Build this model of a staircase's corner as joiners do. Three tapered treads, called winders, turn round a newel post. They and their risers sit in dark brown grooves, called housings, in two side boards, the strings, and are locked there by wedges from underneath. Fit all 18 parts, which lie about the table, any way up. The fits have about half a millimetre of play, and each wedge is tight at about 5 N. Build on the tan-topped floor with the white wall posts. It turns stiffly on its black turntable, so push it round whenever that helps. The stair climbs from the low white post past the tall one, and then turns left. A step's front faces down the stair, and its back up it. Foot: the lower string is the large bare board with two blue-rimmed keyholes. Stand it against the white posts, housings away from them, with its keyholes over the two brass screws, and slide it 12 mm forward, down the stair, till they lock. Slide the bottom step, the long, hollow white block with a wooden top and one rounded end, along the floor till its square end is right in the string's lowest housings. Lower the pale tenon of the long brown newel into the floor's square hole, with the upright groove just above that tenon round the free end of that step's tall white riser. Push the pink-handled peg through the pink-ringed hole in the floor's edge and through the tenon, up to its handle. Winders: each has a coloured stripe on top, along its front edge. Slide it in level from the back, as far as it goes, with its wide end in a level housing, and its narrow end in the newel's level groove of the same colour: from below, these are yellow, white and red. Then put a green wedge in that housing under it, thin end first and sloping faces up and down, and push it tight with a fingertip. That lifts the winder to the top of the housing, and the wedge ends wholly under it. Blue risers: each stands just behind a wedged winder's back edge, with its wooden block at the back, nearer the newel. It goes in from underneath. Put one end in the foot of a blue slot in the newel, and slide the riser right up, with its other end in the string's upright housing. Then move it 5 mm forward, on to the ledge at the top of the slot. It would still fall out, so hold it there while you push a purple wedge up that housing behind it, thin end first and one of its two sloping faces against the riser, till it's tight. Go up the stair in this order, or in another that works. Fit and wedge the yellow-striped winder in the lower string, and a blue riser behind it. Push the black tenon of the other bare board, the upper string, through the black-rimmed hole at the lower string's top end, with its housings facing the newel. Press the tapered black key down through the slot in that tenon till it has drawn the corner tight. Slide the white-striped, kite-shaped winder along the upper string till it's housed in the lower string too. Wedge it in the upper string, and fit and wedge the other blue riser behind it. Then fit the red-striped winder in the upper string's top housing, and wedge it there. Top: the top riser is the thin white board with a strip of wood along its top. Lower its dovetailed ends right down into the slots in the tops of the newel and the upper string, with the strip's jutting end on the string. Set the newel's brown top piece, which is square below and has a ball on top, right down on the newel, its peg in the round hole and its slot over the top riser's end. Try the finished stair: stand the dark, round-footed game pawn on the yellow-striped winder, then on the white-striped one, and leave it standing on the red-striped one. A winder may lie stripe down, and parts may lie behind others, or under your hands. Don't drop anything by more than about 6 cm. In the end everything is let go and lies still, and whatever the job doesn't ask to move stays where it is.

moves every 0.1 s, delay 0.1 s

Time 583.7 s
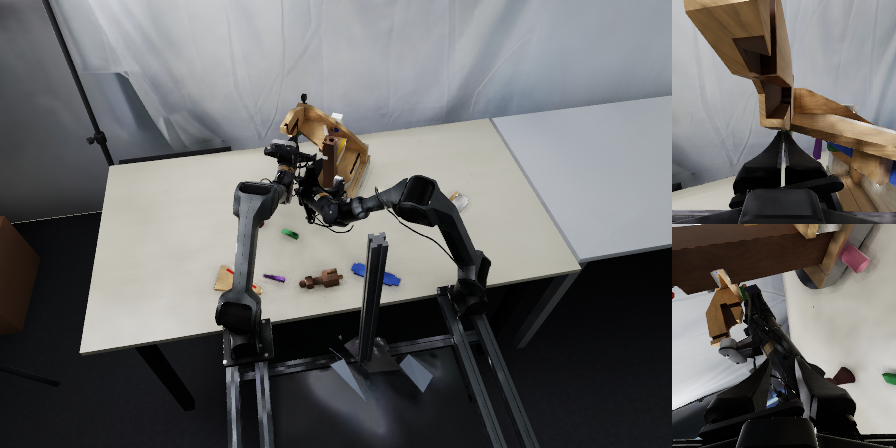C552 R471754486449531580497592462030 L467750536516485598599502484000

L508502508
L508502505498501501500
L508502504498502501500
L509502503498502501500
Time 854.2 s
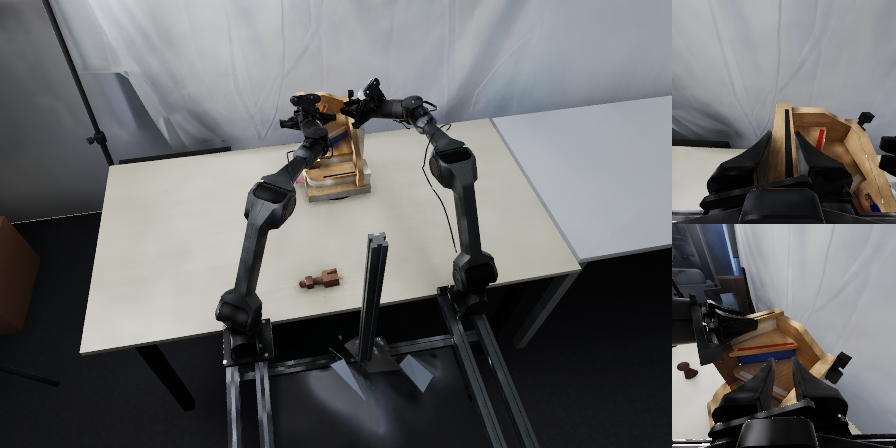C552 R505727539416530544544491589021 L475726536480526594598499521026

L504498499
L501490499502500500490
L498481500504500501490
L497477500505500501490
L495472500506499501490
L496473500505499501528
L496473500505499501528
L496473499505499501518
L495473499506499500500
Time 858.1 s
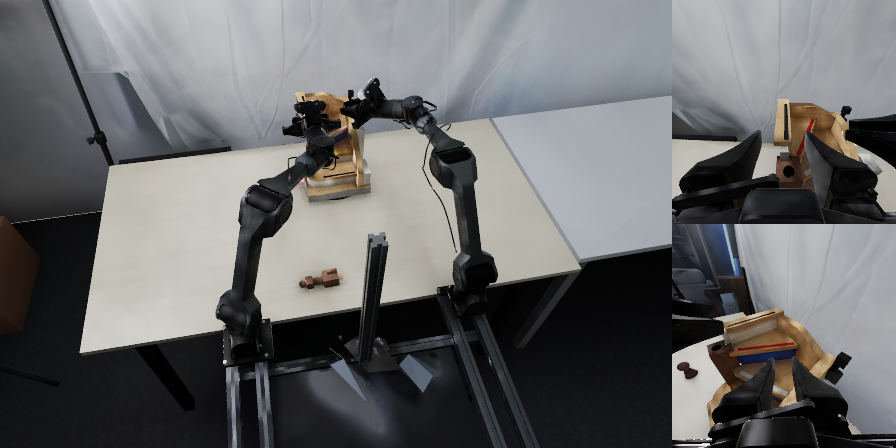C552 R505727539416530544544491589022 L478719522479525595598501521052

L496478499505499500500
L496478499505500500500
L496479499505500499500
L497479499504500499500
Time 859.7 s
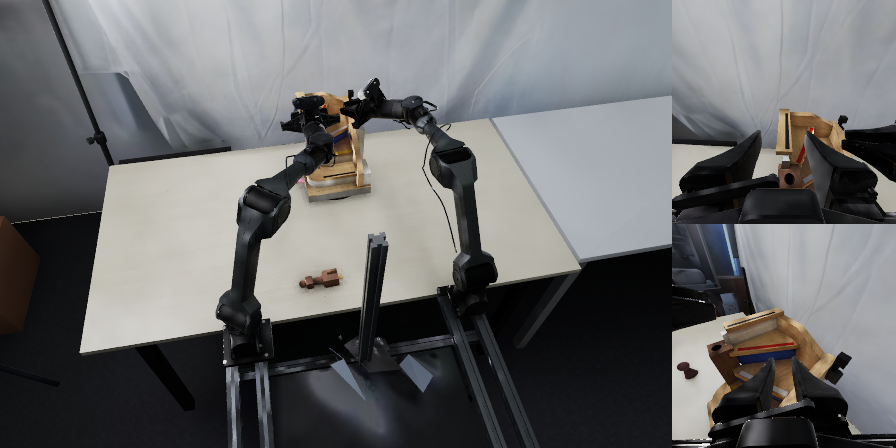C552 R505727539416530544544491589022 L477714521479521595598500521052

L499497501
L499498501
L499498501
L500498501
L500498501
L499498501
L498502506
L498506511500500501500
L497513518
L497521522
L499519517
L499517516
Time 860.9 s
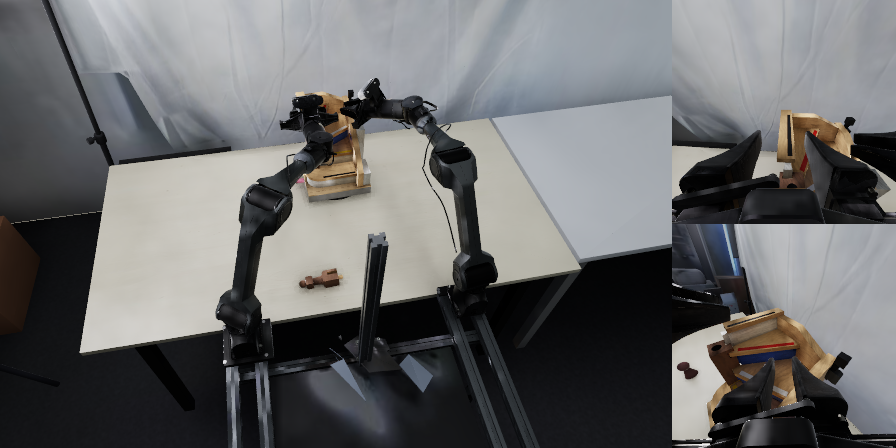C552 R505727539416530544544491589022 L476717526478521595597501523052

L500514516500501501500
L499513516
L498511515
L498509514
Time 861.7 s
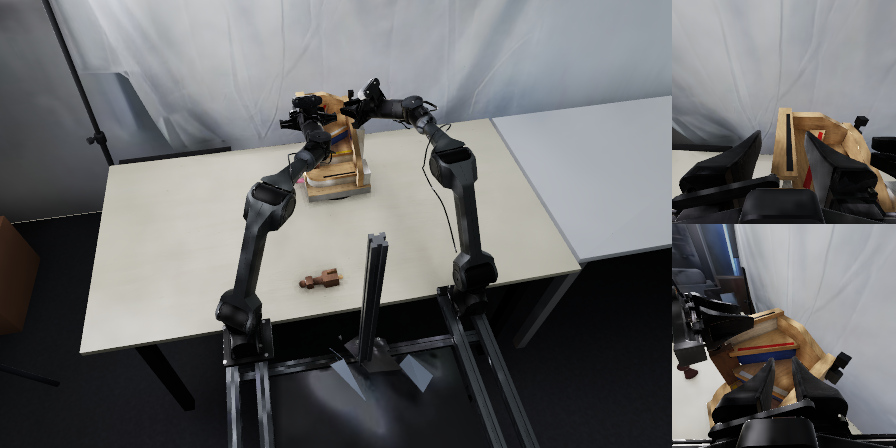C552 R505727539416530544544491589022 L475722534478520595597501522052

L499507510
L499507507
L500507504
L500506503
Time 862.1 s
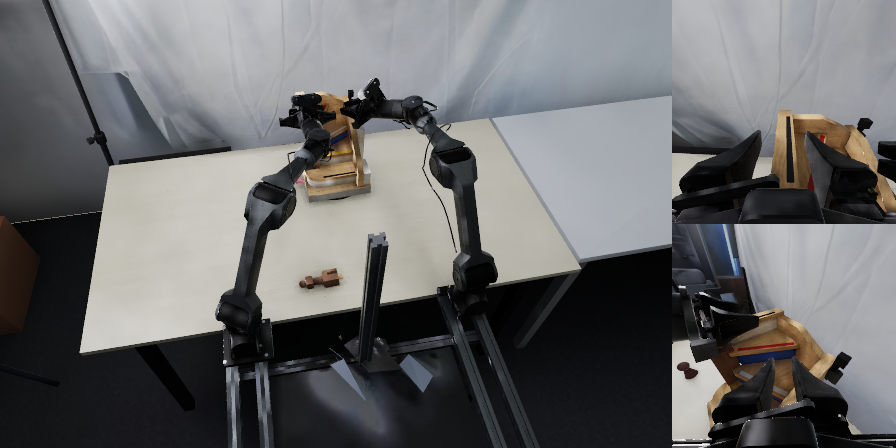C552 R505727539416530544544491589022 L474722535478520595597502522052

L501506503
L501506503
L501506503
L500506502
L500506502
L501506502
L500506502
L500506502
L501506502
L500506502
L500506502
L500506502
L500506502
L501506502
L500506502
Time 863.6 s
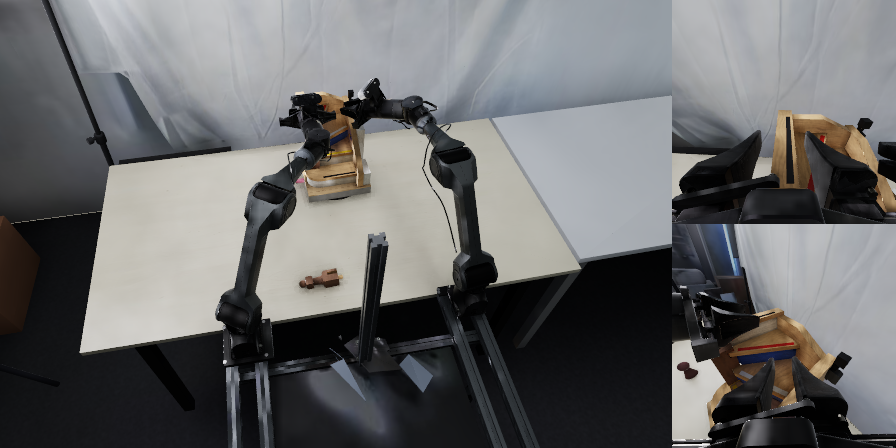C552 R505727539416530544544491589022 L474722536478520596598502522052

L500505502
L500504501
L500503501
L500502501
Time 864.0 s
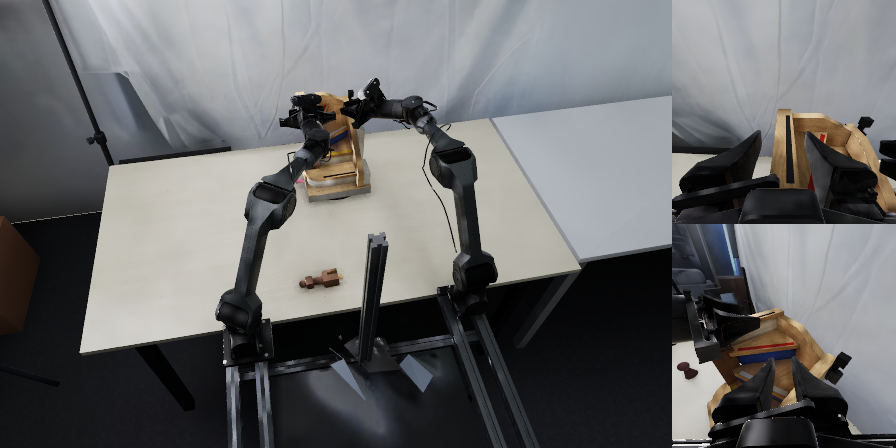C552 R505727539416530544544491589022 L474724536479521595598502522052

L500502501
L500502501
L501502501
L500502501
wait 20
L501498500
L501496501
L501496501501500500461
L500498500501500501461
L500500500500500501476
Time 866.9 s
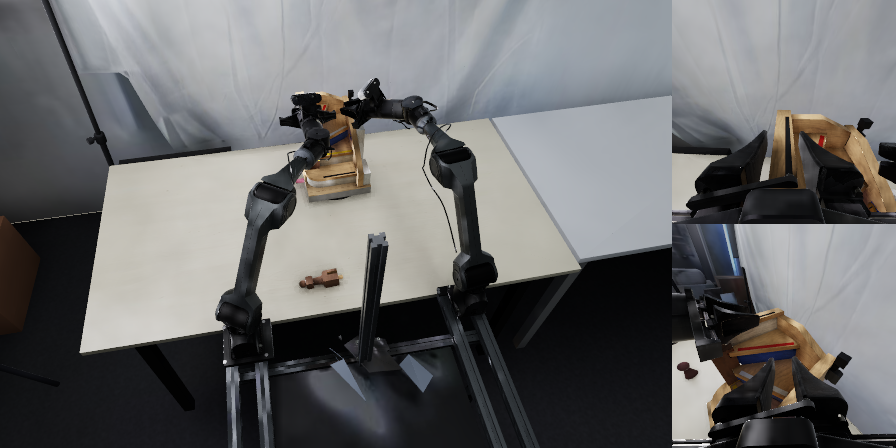C552 R505727539416530544544491589022 L475723536479521595598501521032

L500500500500500501488
L500500500500500501489
L500500500500500501489
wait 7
L500499500499500500490
hold
L500499500498500499490
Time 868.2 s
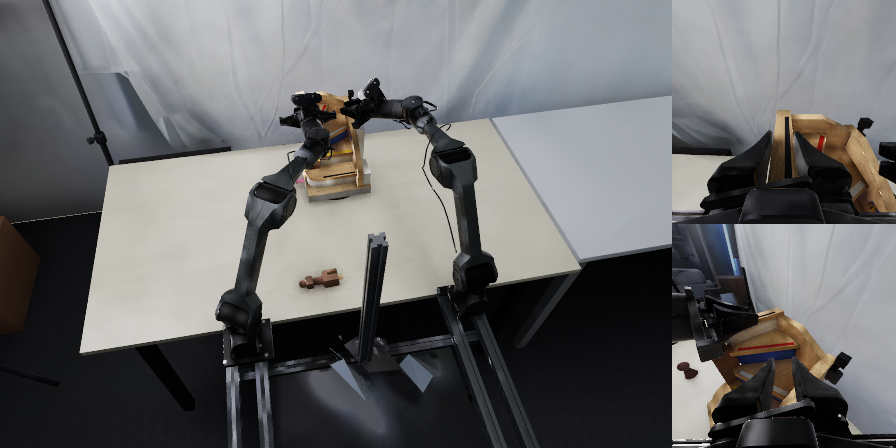C552 R505727539416530544544491589022 L475723537479521595598502521025

hold
L500498499498499498490
L500499499
hold
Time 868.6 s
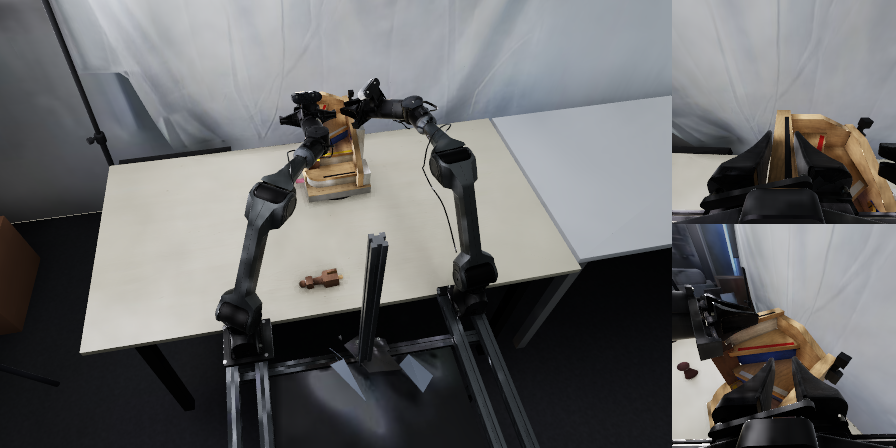C552 R505727539416530544544491589022 L475722537479523595598502521025

hold
hold
hold
hold
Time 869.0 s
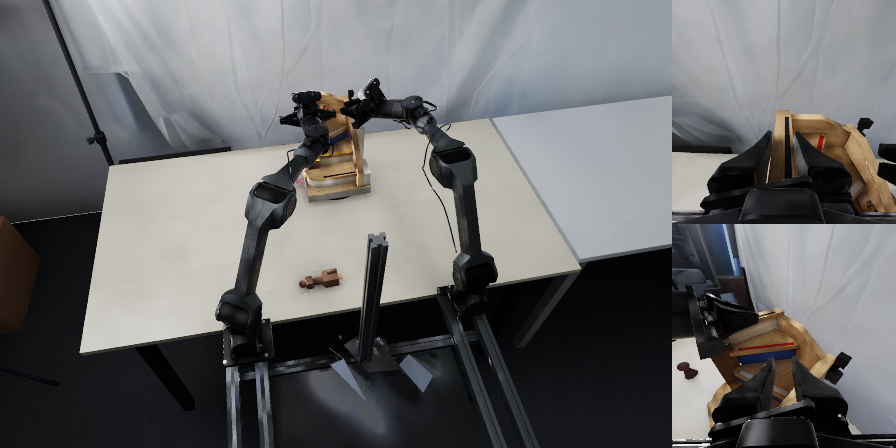C552 R505727539416530544544491589022 L475722537479523595598501522025

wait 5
L498500500
L498500501
hold
L499500501
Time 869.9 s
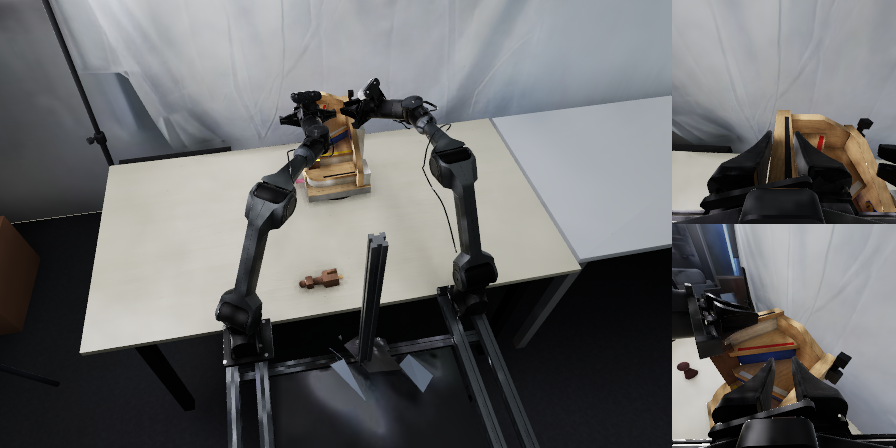C552 R505727539416530544544491589022 L475722537479523595598501522025

L498500502
L498500502499500500490
L498500502
L498500502
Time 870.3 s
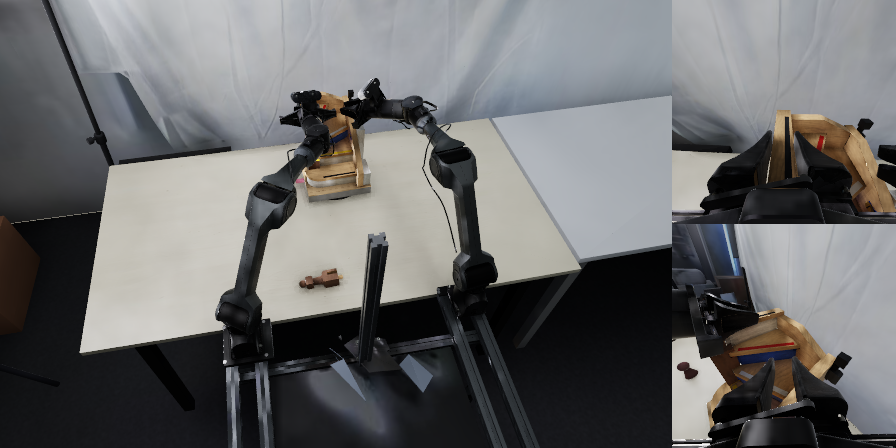C552 R505727539416530544544491589022 L475722537478524595598501522025

L498500501
hold
hold
L498500501
L498501501
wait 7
L499500501500501500526
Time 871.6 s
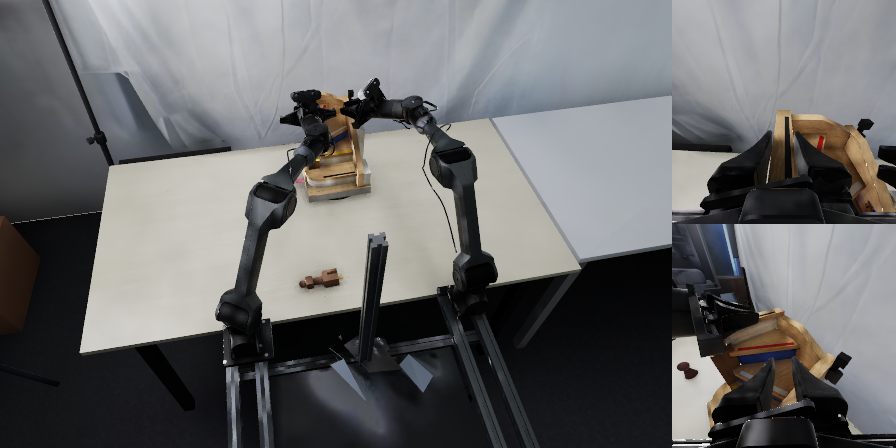C552 R505727539416530544544491589022 L474722537479524595598501522025

L499500501500501500526
L501500500500501500516
L505500499
L508501499
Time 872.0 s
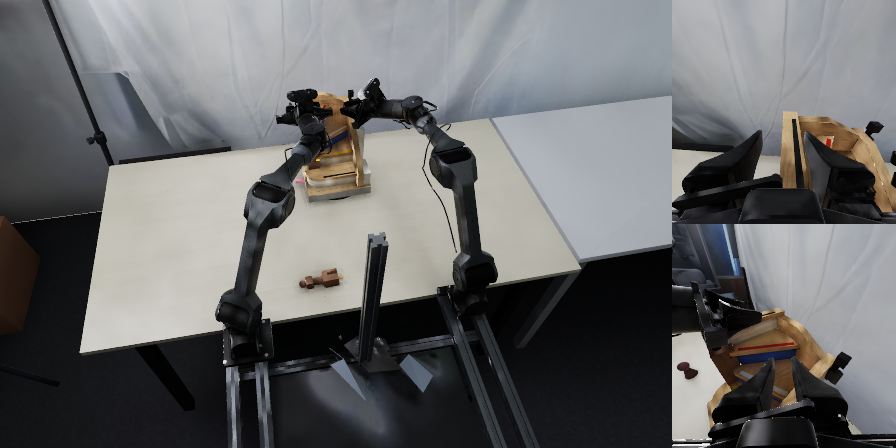C552 R505727539416530544544491589022 L472722538477524594597501524050

L509501499
L509501498
L509500498
L509501499
L510499493
L512497487
L513494479
L514490475
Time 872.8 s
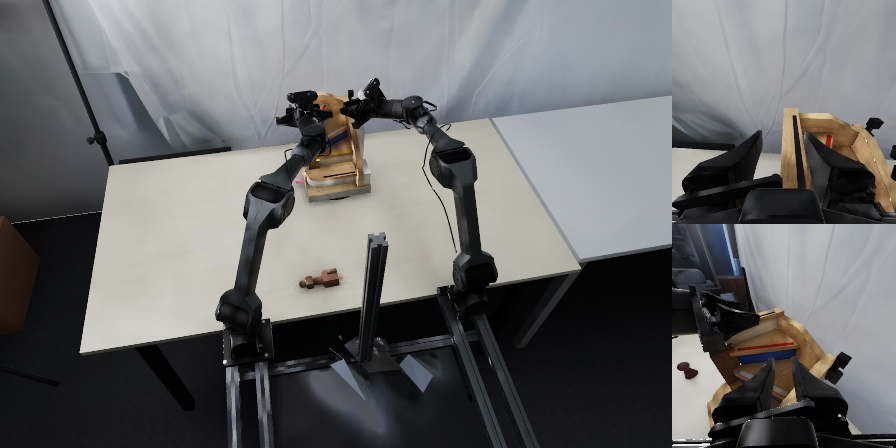C552 R505727539416530544544491589022 L472723536477525594597501523050

L513489476
L512490478
L511492482
L510493484
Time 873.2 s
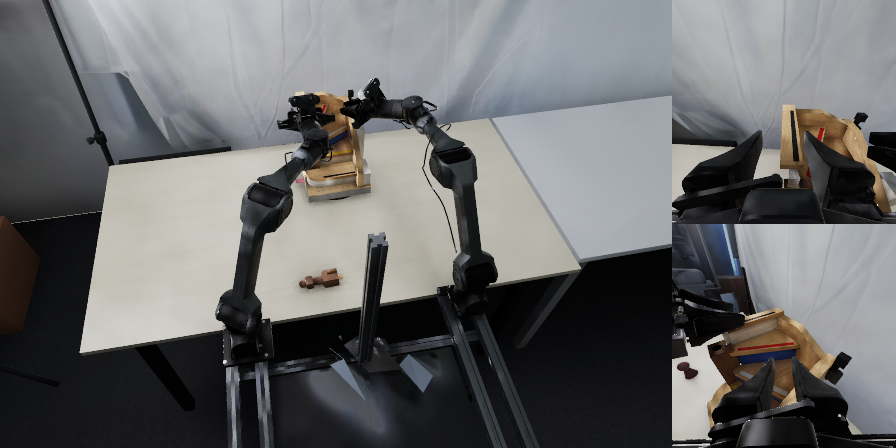C552 R505727539416530544544491589022 L474721528478525594597501523050

L510493486
L509494487
L509494488
L509494488
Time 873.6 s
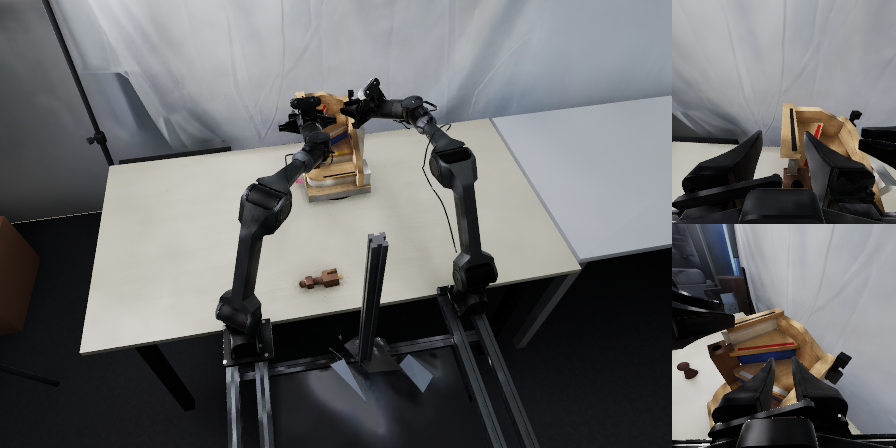C552 R505727539416530544544491589022 L475720525478525594597501523050

L509494489
L508495492
L507496494
L507496496
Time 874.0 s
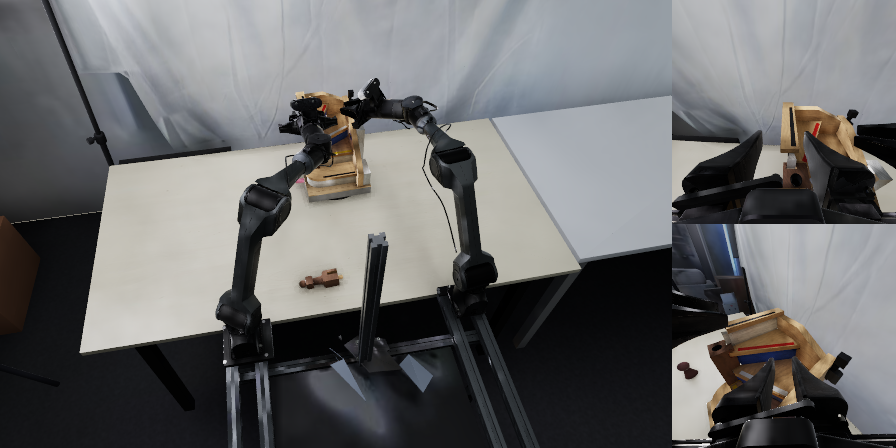C552 R505727539416530544544491589022 L475719524478525594597501523050

L507496496
L507496496
L507496496
L507496496
L507496496
L507496496
L506497497
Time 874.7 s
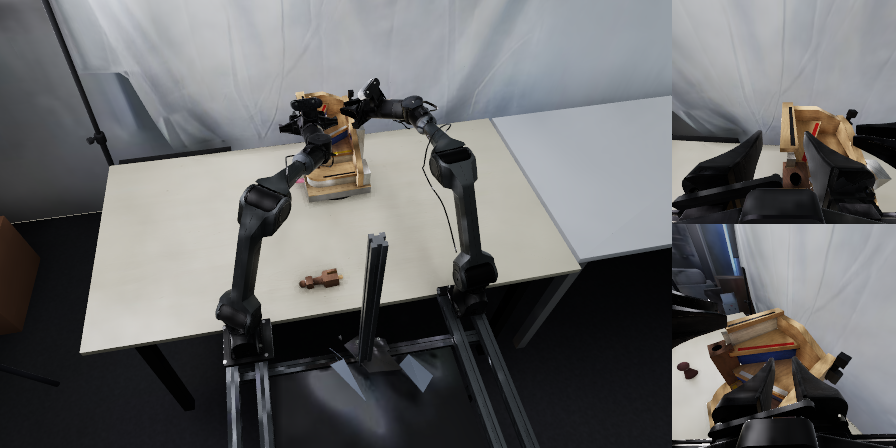C552 R505727539416530544544491589022 L476719523478525594598501522050

L504498498
hold
hold
hold
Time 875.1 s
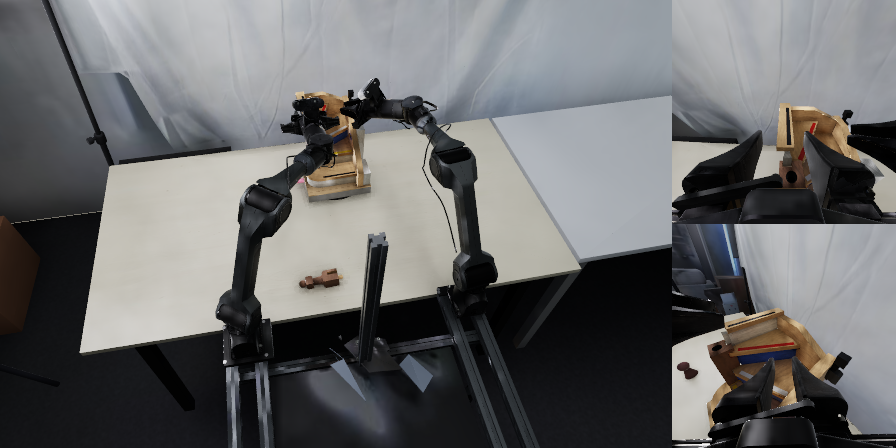C552 R505727539416530544544491589022 L477718523479524595598501522050

L494497500502504499500
L488494501504508498500
L486502498502514496460
L484511496498518494460
L490526495491519494466
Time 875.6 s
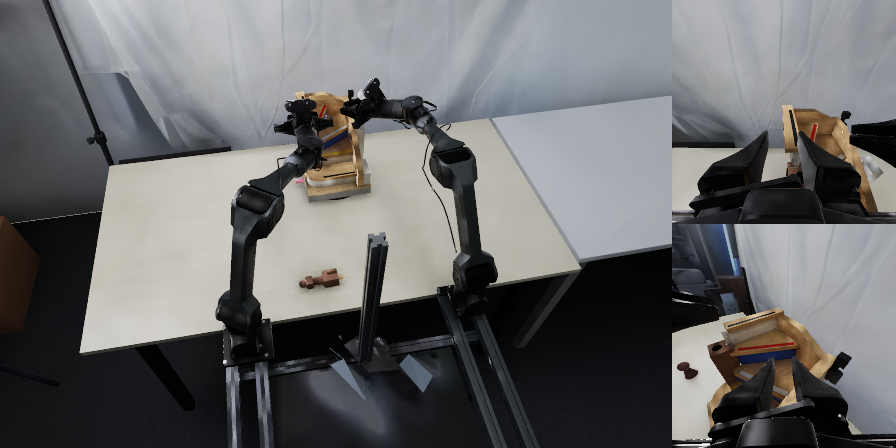C552 R505727539416530544544491589022 L472719521490523597599497511015

L495537496486519495485
L501539498486519495500
L506537498487520495500
R491506494497499497479 L507526499492521492500
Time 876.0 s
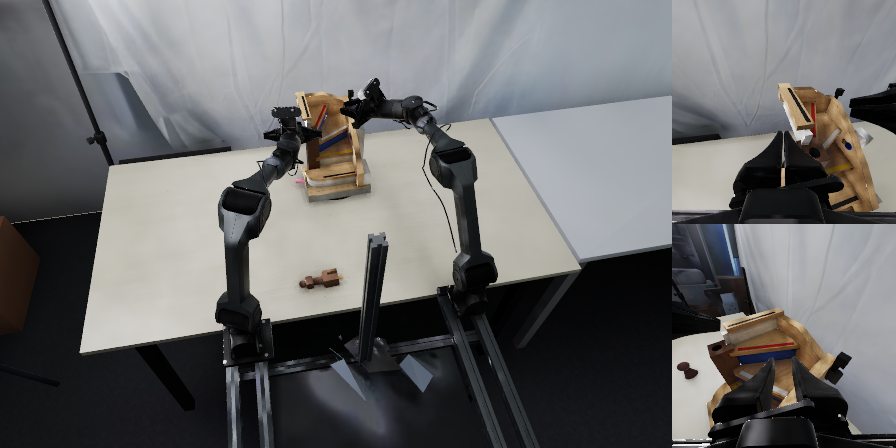C552 R505727539416530544544491589022 L470729520511536592599491491000

R482511488494498495479 L507518500496522491500
R473517481491498493493 L504506502503519491500
R469521477490498491500 L501496504509516490500
R473519480491498492500 L500492504509512491500
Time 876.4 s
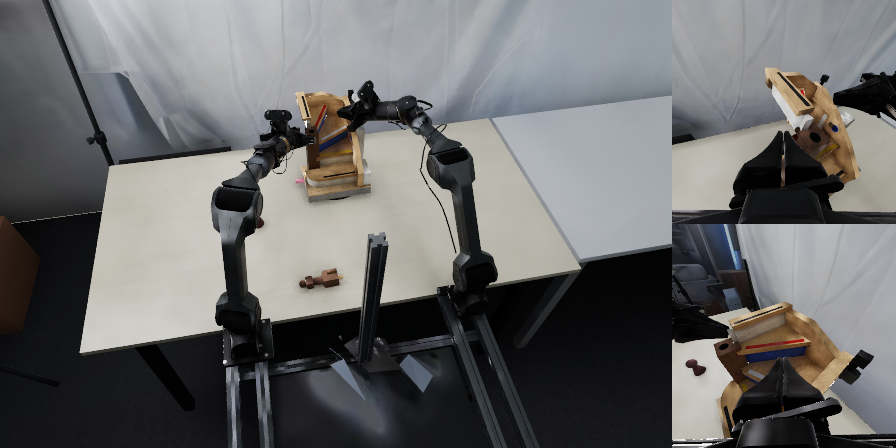C552 R498731534416539539541497591000 L470732520532535588595483472000

R477515483493500492500 L498487506511510491500
R483512488495501493500 L497486507511509492500
R486512490496501494500 L496486507511508493500
R491507495498501496500 L499491510509510493500
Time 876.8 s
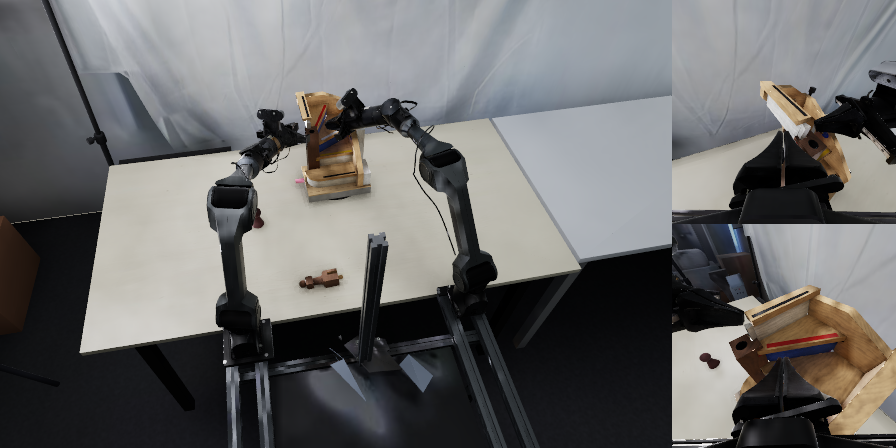C552 R491736528419548534539501592000 L469729521543524587590480461000

R496504499 L502494513508512493500
R499502502 L504495513506512493500
R500501503 L504497509505510494500
R500501502 L504499507503509495500
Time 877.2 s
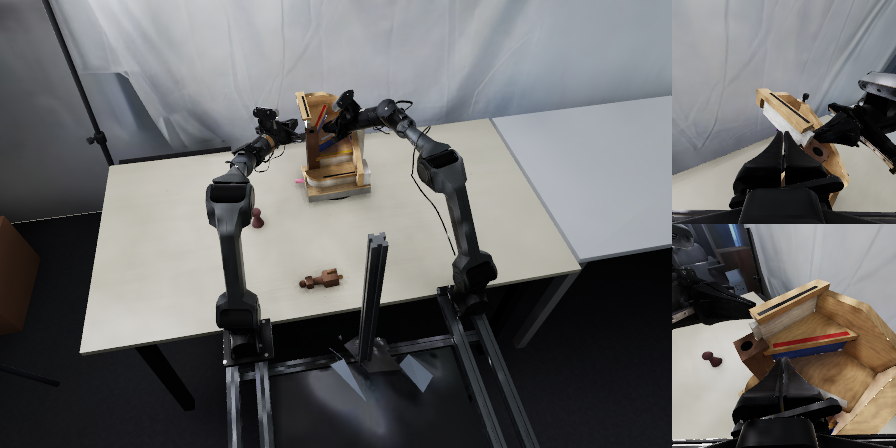C552 R491736527420550534539501592000 L469728525553516583584477451000

R500501502 L504501506502509496500
R500501502 L503502506501509496500
R500501502 L503502505501509496500
R500501502 L502501503501506497500
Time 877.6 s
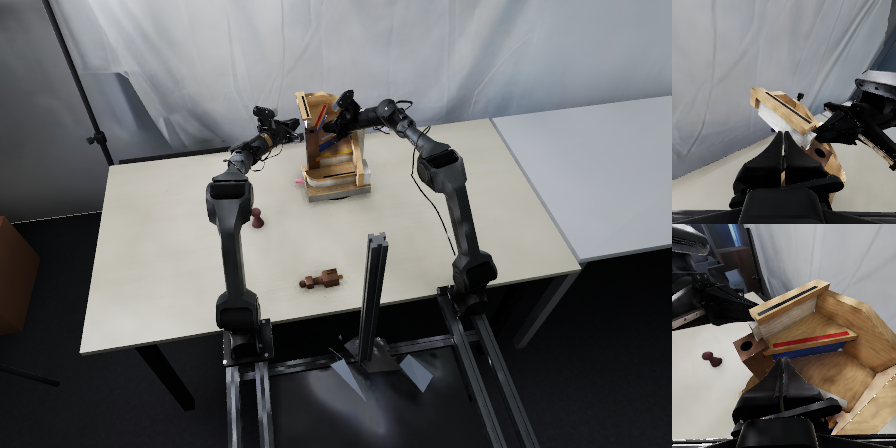C552 R491736527420550534540501592000 L470730527560515578579475444000

R500501502 L501499501501504497500
L500497501502502497500
L500496501502502497500
L499496501502501498500
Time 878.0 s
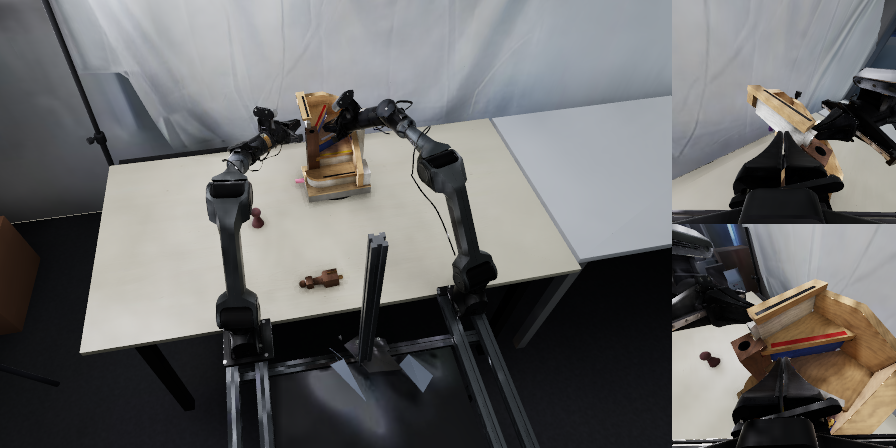C552 R491736527421550535540501592000 L471731527562515577578475442000

L499496502
L499496502
L499496502
L499496502
L499496502
L499497501
L499497501
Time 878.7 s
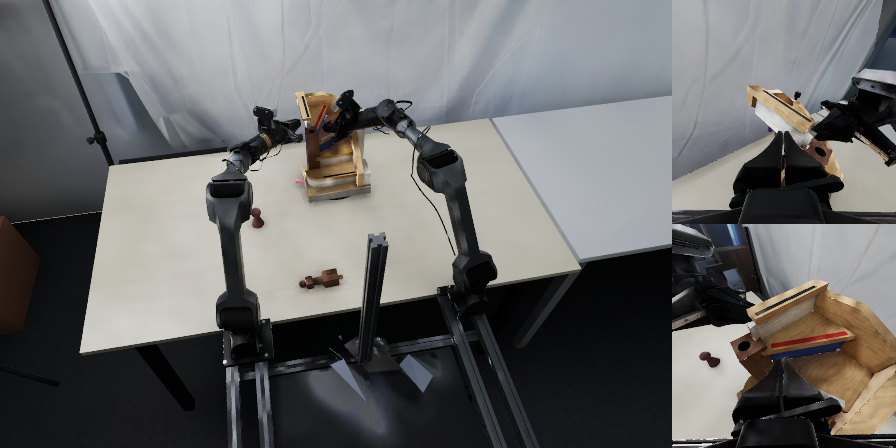C552 R491737527421550535540500592000 L471730527563513577577474442000

L500498501
hold
hold
hold
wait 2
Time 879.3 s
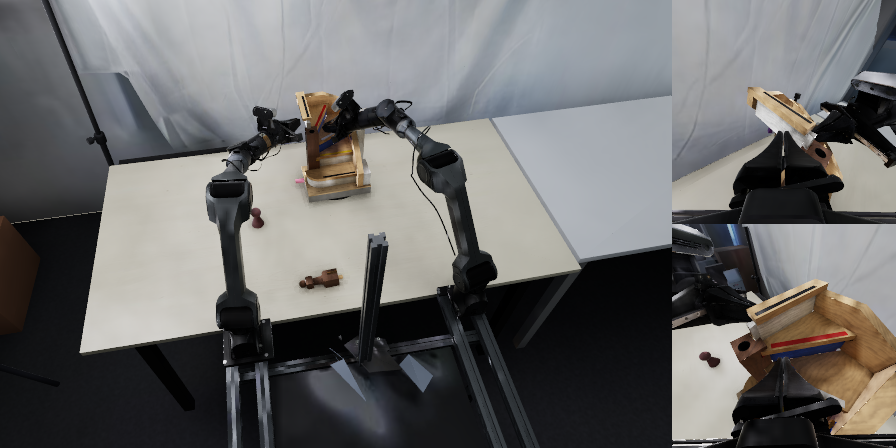C552 R491737527421550535540500592000 L471730527563513577577474442000

hold
hold
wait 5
R498500500 L502500502
R497500501 L504501505
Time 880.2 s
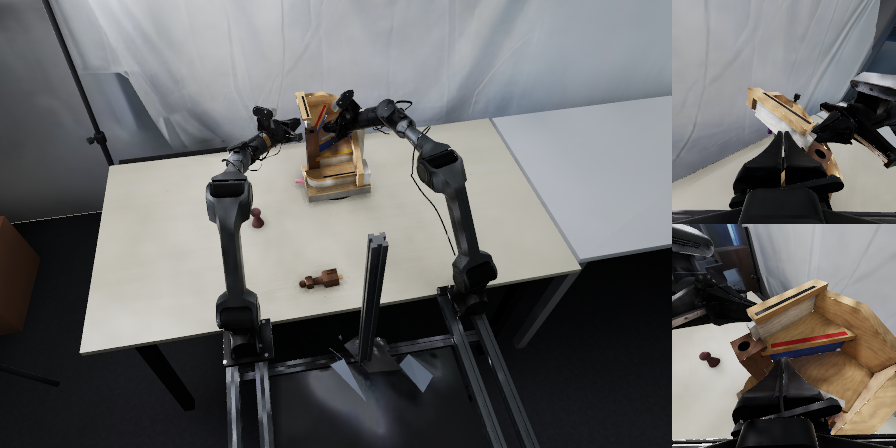C552 R491736527421550535540500592000 L471730527563512577577474441000

R496501501 L506502507
R496501501 L506503508
R497501501 L508504508
R497500501 L507504508
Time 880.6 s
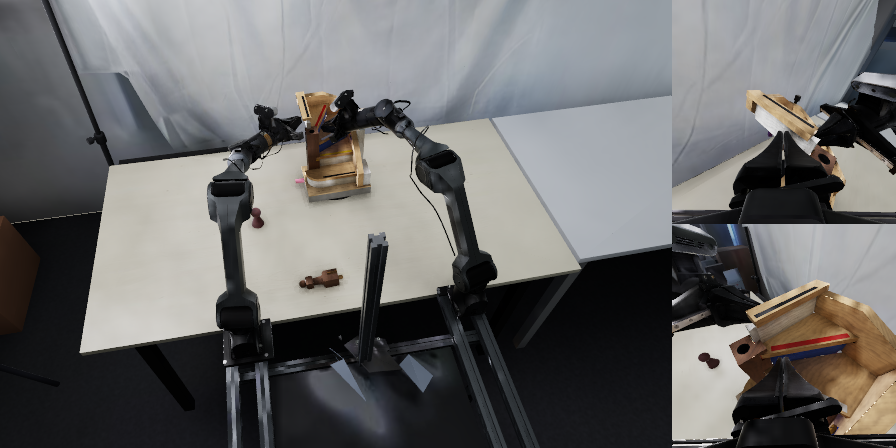C552 R489737528421550535540500592000 L472730529563511577576475440000

R498500500 L505504506
L503501504
L501499503
L501497502
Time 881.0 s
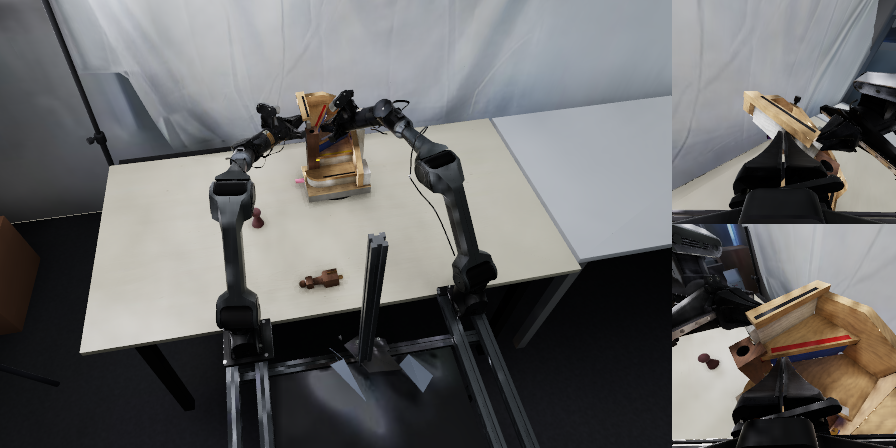C552 R489737528421550535540500592000 L473729531563511577576475441000

L501496501
L501496500
L501497500
L502497500
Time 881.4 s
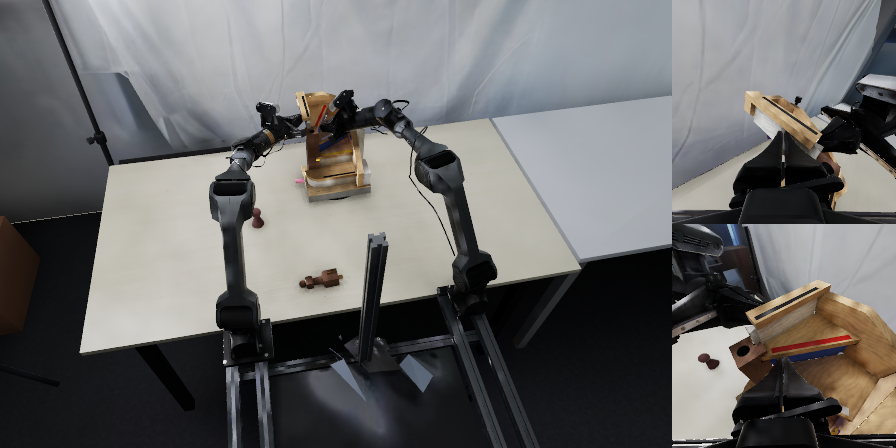C552 R489737528421550535540500592000 L473729531563511577576474441000

L502497500
L501497500
L501497500
L502497500
L502497500
L501497500
L501497500
L501497500
L502497500
L502496500
L502497500
L502497499
L502497499
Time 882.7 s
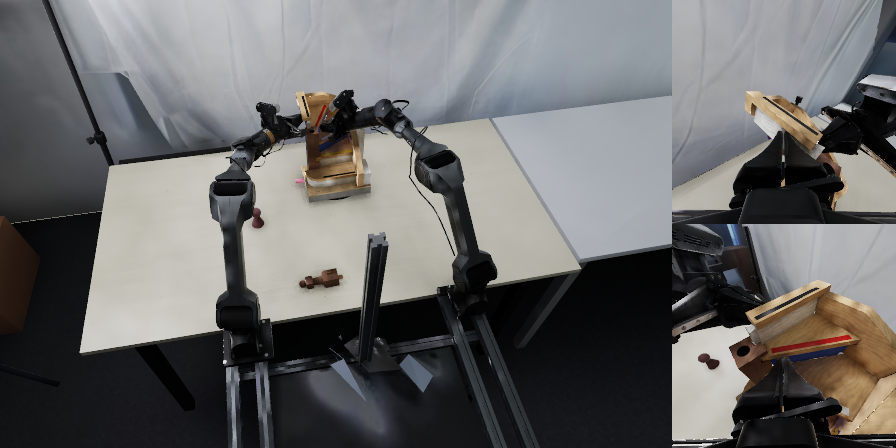C552 R489737528421550535540500592000 L473729532563512577577474442000

L502497499
L502497499
L502497499
L501497499
L501497499
L501497499
L501497499
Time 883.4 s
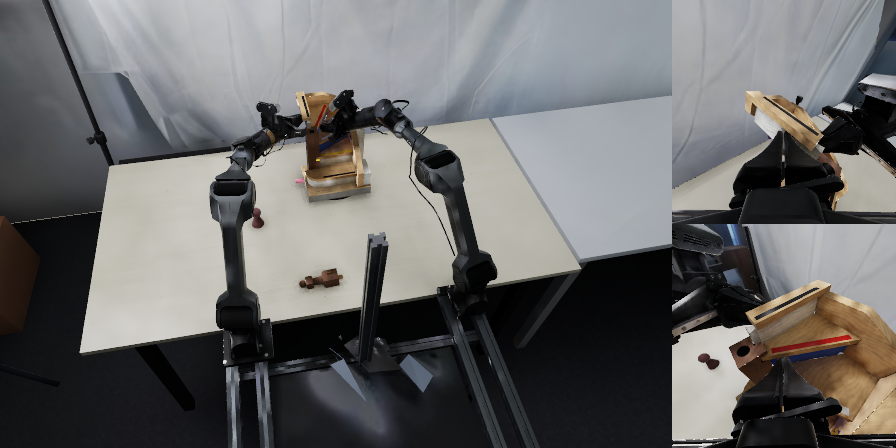C552 R489737528421550535540500592000 L473729532562513577577474442000

L501497499
L501497499
L501496499
L501494499
L501493499
L501492500
L501492500
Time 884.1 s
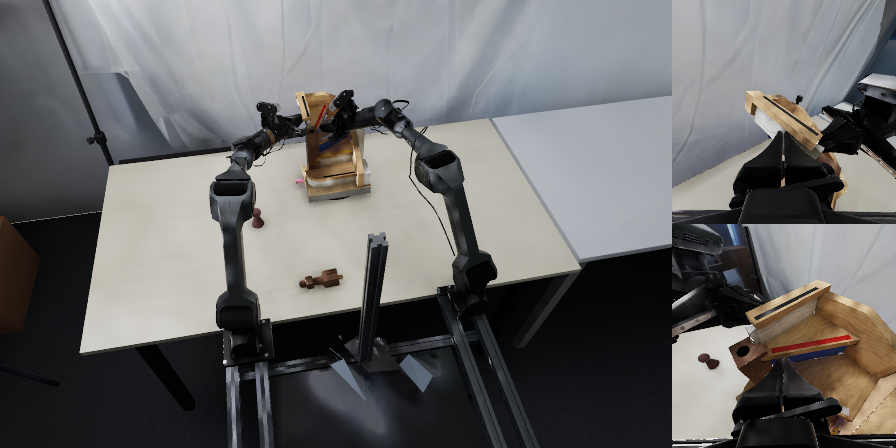C552 R489737528421550535540500592000 L473729532562514577577474442000

L501492500
L501492500
L501492500
L501492500
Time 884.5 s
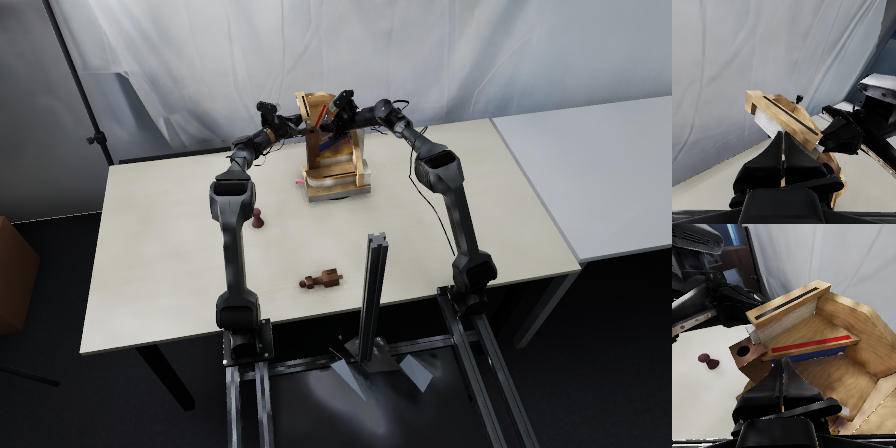C552 R489737528421550535540500592000 L473729532562514577577474442000

L501492500
L501493500
L501494499
L501494499
L501494499
L501494499
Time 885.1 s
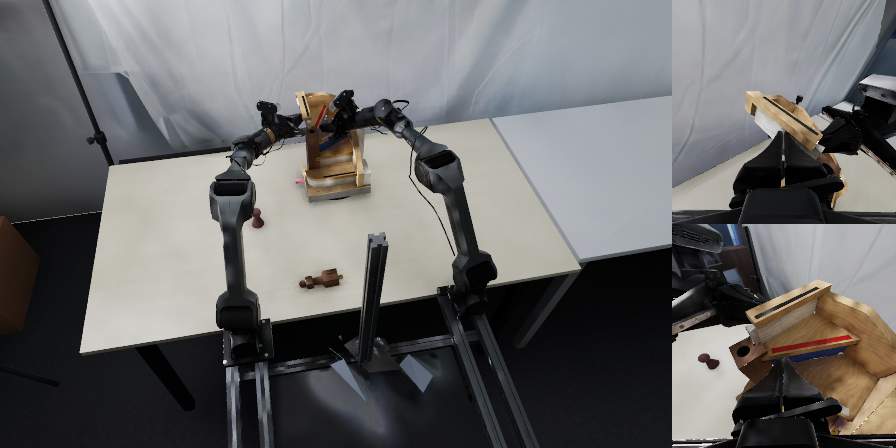C552 R489737528421550535540500592000 L473729532562514577577474442000

L501495500
hold
hold
hold
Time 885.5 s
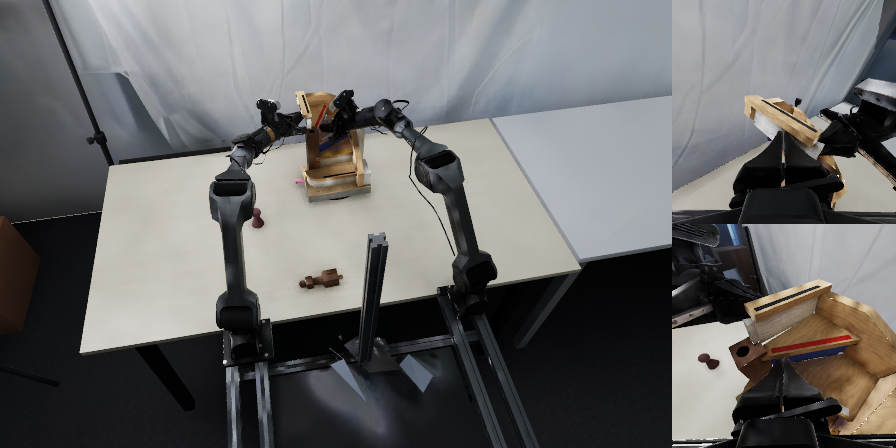C552 R489737528421550535540500592000 L473727532562513577577475442000

L501502500
L501503500
L501504500
L500505500
L500505500
L501505500
L501505499
L501505499
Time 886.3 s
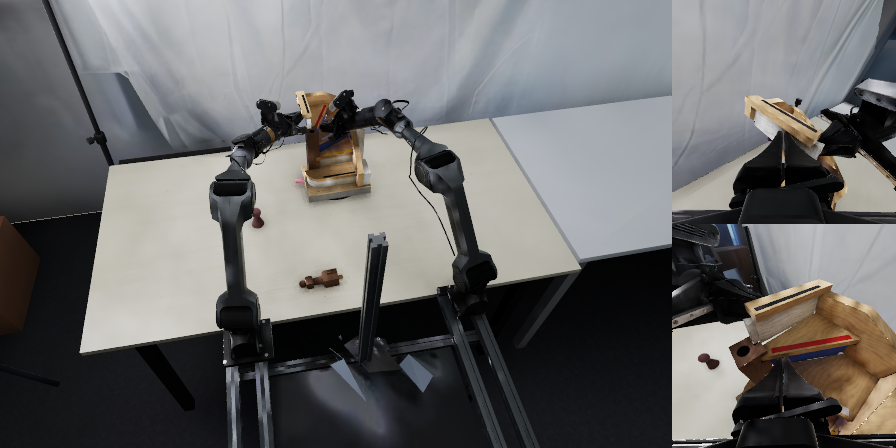C552 R489737528421550535540500592000 L473727532562513577577475442000

L501505499
L501505499
L501505499
L501505499
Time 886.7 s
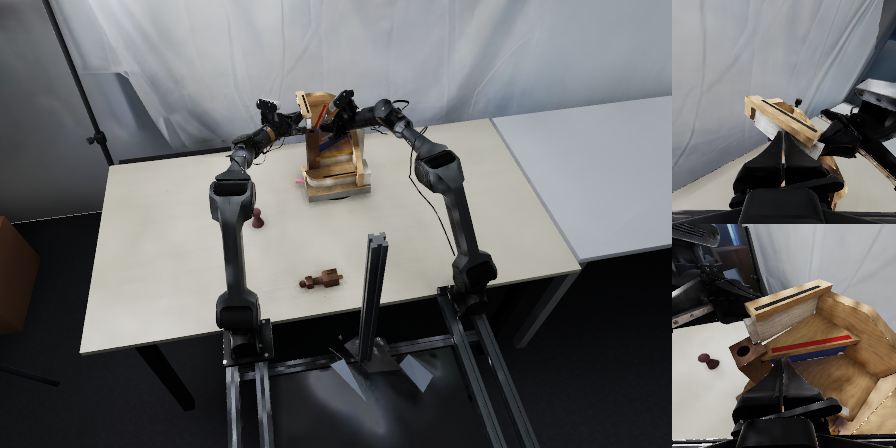C552 R489737528421550535540500592000 L473727532562512578577475442000

L501505499
L501504499
L501504500
L500504500
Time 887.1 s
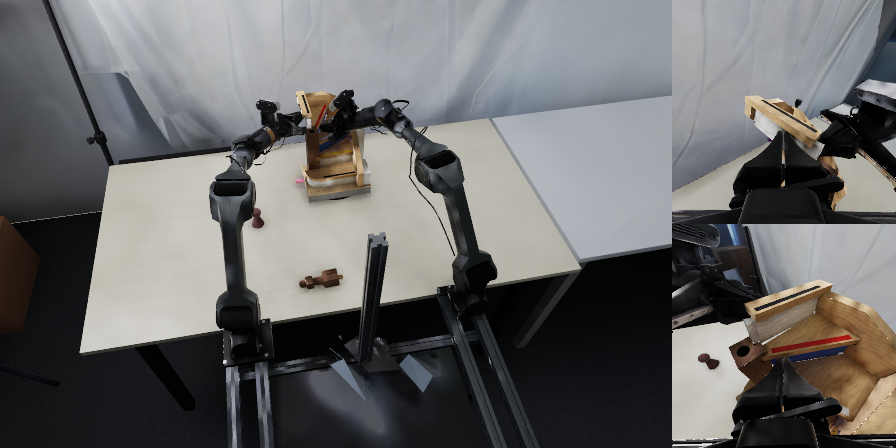C552 R489737528421550535540500592000 L473727532562512578577474442000

L501504499
L501504500
L500504500
L501504500
L500504500
L501504500
L501504500
L500504500
L500504500
L501504500
L501504500
L500504500
L500504500
L500506500
L500508500
L500510500
L500511499
L500511500
L500511500
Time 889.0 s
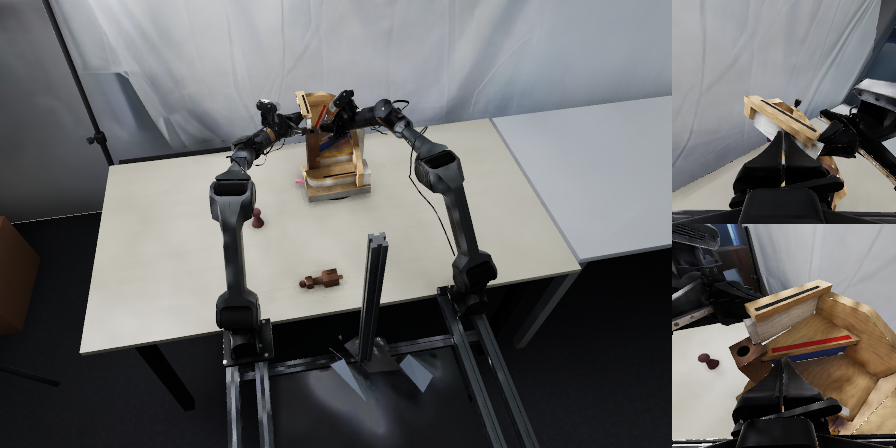C552 R489737528421550535540500592000 L473727531562511577577475441000

L499510500
L500510500
L500511500
L499510500
L499510500
L499510500
L499510500
L499510500
L499509500
